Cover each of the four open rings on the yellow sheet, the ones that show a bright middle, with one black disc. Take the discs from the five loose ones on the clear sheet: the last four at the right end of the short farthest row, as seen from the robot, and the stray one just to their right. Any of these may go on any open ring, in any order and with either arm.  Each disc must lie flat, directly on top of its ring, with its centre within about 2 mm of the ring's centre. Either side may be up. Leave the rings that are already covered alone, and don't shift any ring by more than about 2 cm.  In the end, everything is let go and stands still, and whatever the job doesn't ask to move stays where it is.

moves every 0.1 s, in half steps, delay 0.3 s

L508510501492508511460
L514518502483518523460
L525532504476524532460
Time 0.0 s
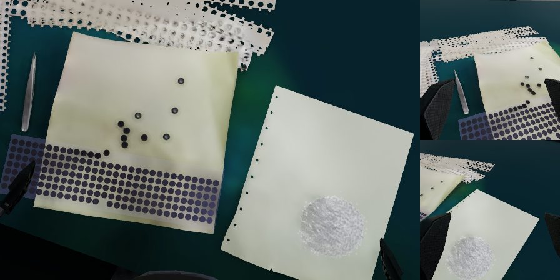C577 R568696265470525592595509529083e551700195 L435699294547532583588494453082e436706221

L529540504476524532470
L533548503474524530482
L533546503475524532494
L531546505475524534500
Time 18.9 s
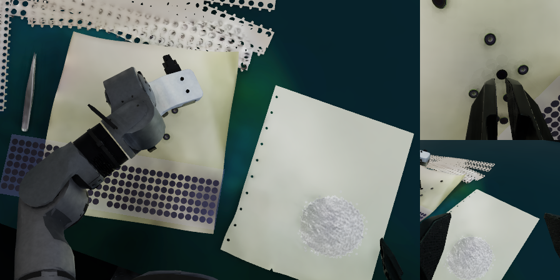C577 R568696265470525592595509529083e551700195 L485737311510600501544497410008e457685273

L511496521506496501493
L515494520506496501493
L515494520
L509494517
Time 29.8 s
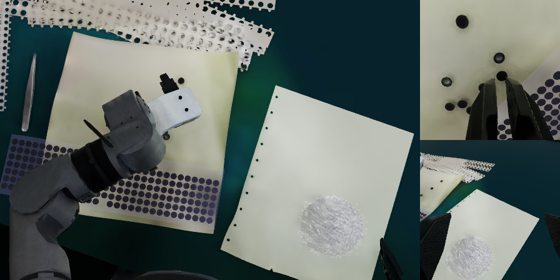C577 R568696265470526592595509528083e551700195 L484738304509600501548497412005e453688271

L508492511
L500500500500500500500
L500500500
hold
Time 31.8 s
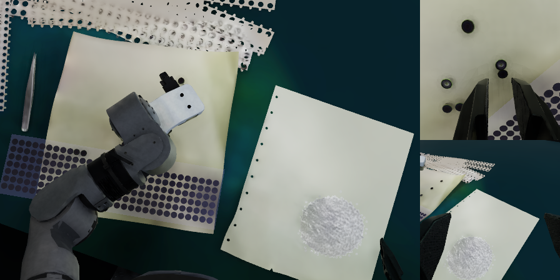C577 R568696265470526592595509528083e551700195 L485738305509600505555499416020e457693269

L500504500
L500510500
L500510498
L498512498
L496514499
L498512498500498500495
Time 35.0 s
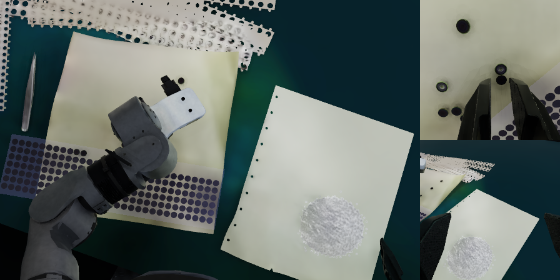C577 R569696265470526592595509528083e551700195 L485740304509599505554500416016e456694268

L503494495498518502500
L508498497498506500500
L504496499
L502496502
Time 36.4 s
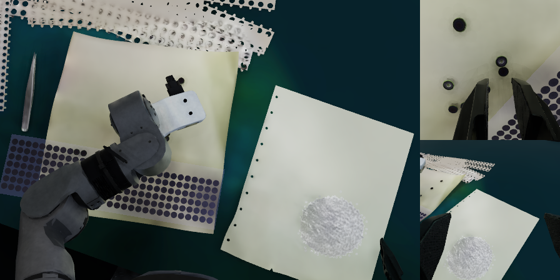C577 R569696265470526592595509528083e551700195 L484738304506600502542500409020e455692269

L500510498500500498494
L502506498500500498494e494496503
L502504500500500498491e495492505
L501504496498500500495
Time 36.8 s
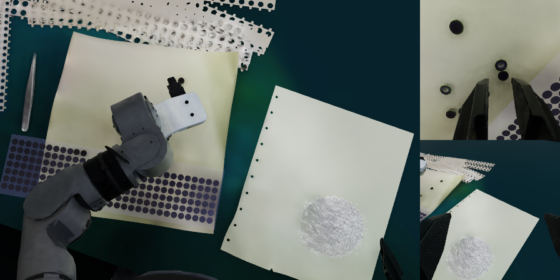C577 R569696265470526592595509528083e551700195 L484740304505600502542500409019e455692269

L501502496498500500488
L499502494498500500491
L499500496500500500493
L500496498500500500493
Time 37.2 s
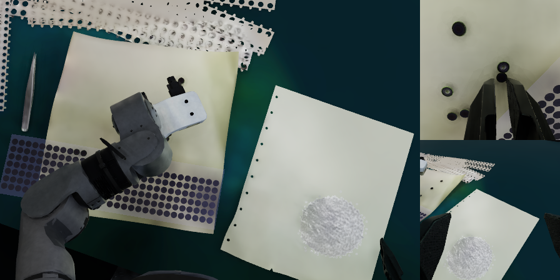C577 R569696265470526592595509528083e551700195 L484740304506600503542501409009e455691270

L498496500500500500493
hold
L498498502
L499498504
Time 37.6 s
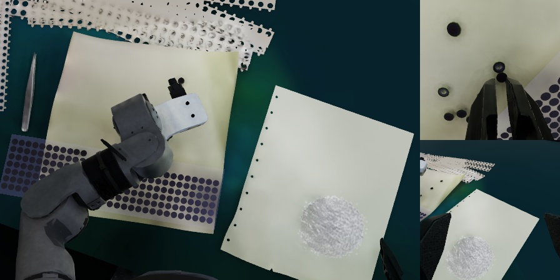C577 R569696265470526592595509528083e551700195 L485740303506600503542500409008e455691269

L499498504
hold
hold
hold
hold
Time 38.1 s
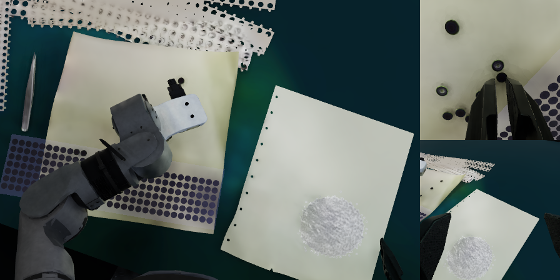C577 R569696265470526592595509528083e551700195 L484740303506600502542499409008e454691270

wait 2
L500492500
L500486500
L504486501
L512492502499500496493
L515496506501500496493
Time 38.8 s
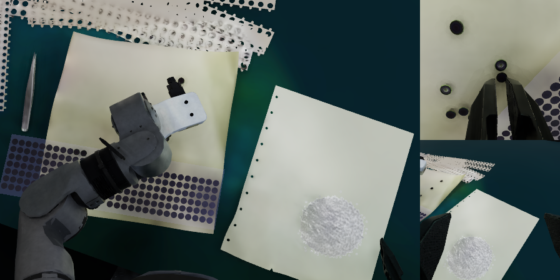C577 R569696265470526592595509528083e551700195 L484739304506600503542500409008e454691270

L519496507501500494493
L515496506
L511498504
L506500501
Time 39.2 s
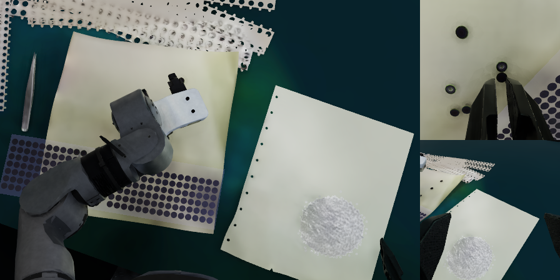C577 R569696265470526592595509528083e551700195 L485738305507600503542500409008e455690271

L506500499
L506498499
L506498499
hold
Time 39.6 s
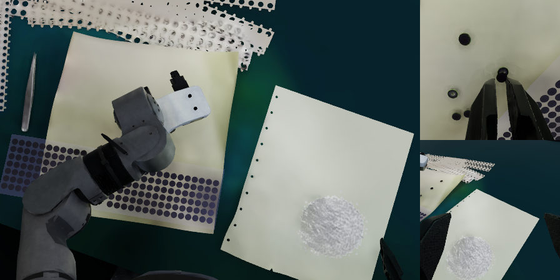C577 R569696265470526592595509528083e551700195 L486737306508600504542500409008e456690271

hold
hold
hold
L500506498
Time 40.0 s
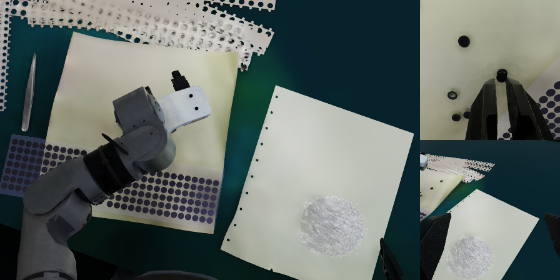C577 R569696265470526592595508528083e551700195 L487737306509600504542500409008e456690271

L500510498
L500510498
L498510498
L496508499
L496508499
L496506499
L496506499
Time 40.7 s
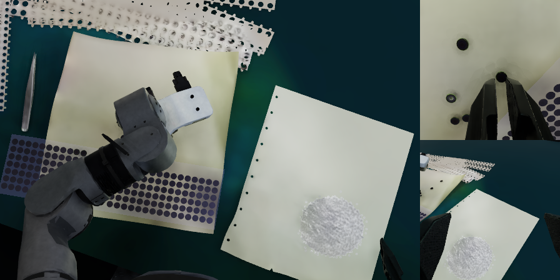C577 R569696265470526592595508528083e551700195 L487738306509599504542500409008e456690270

L498504498
hold
hold
hold
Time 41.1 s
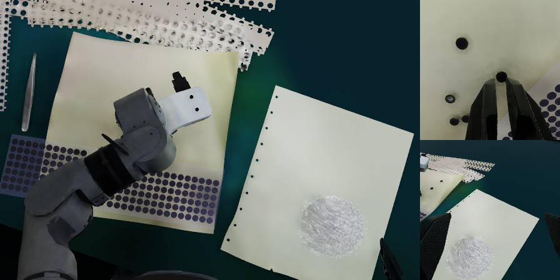C577 R569696265470526592595508528083e551700195 L487738305509599504542499409008e456691270

hold
L500500500500500498514
L500500500500500498508
L500500500500500500505
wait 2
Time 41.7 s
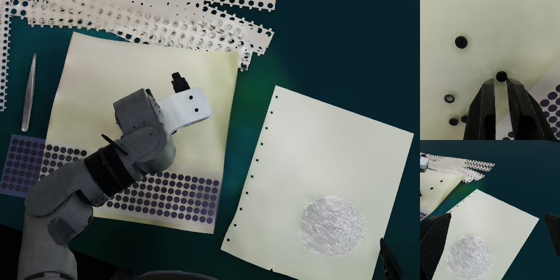C577 R569696265470526592595508528083e551700195 L487739305509600504542499409014e456691270

hold
hold
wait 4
L500492500
L500486500
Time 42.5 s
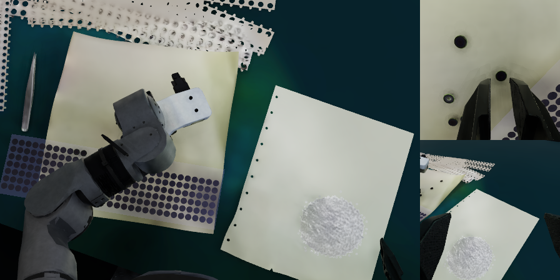C577 R569696265470526592595508528083e551700195 L487739305509600503542499409016e456691270

L477482495500508500504
L454484491498516500500
L433488486498520500500
L432496476496522501500
L442498480496518499500
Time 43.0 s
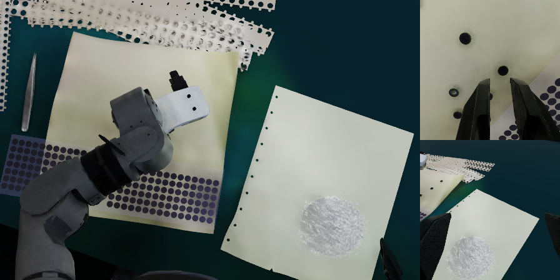C577 R569696265470526592595508528083e551700195 L484736306509600505541501409018e453689270

L443498482498516498500e440478477
L441502485497516496500e442474474
L438506481496514499500
L471508484495512497500
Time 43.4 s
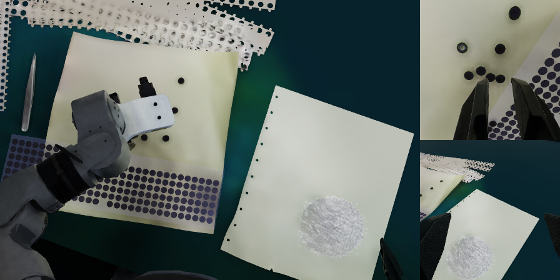C577 R569696265470526592595508528083e551700195 L472735303507600503530501405019e441687267

L476506491497508496500
L473506494499506496500
L467506493
L473506496500502498500
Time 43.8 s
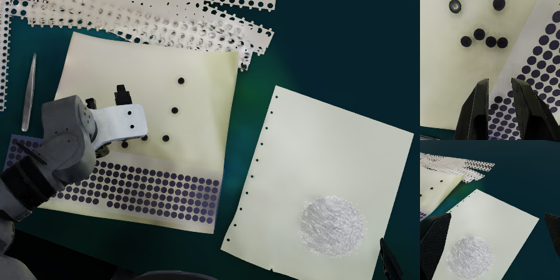C577 R569696265470526592595508528083e551700195 L464736301507600501522500403019e434684263

L477504497500502498500
L477504497
L477504495498500500500
L479504495e489486492
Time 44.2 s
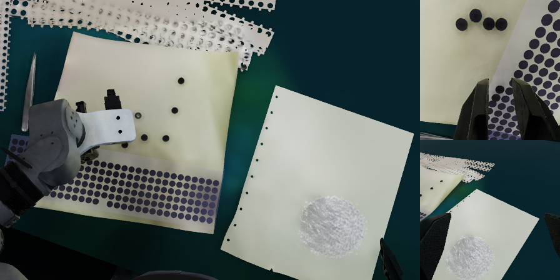C577 R569696265470526592595508528083e551700195 L459737300507600501519499402019e431683260

L479504495498500500500e487486492
L483506494
L491504497
L491502497
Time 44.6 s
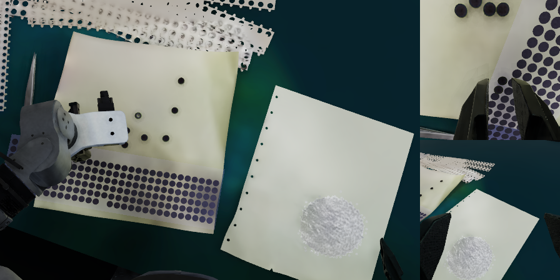C577 R569696265470526592595508528083e551700195 L456737300507600501517500401019e429682259

L491502497
L493502497
L493502497
L496502499
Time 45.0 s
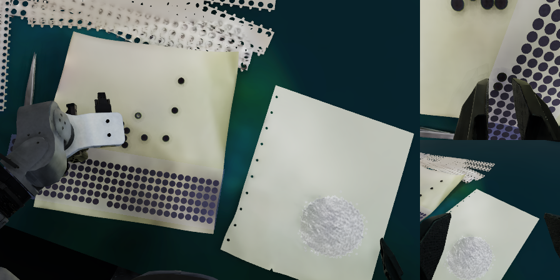C577 R569696265470526592595508528083e551700195 L456738299507600501516500401019e428681259

hold
hold
hold
hold
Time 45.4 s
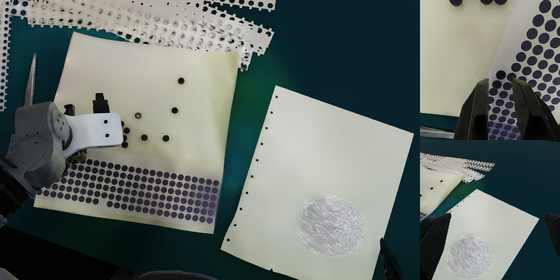C577 R569696265470526592595508528083e551700195 L455738299507600500517499401019e428681259

L498506500
L498512498
L500512500
L504510499
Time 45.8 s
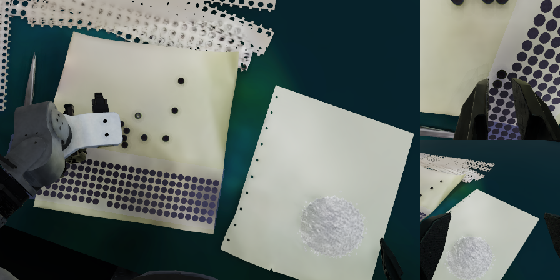C577 R569696265470526592595508528083e551700195 L455738299507600500517499401019e428681259

L504510501
L504508499500502498495
L504506499500502498495
L504504499500502498492
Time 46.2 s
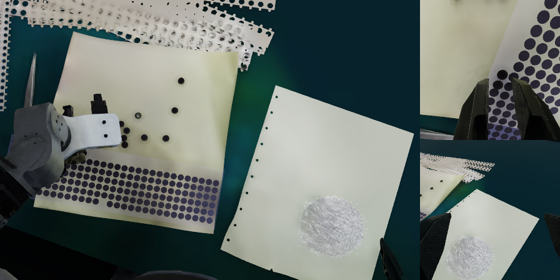C577 R569696265470526592595508528083e551700195 L454740299507600500518499402019e428682258

L504504497498502500494
L505502495498502500487
L503502495498502500490
L505500495498502500493
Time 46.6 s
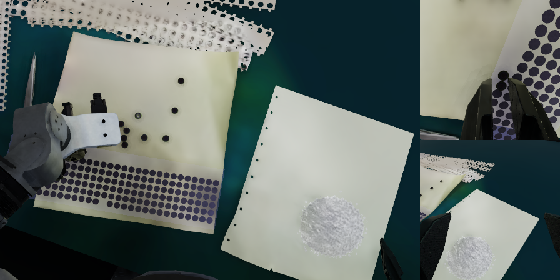C577 R569696265470526592595508528083e551700195 L454740300507600501517500402012e428682258

L503498495498502500493
L503498495498502500493
hold
hold
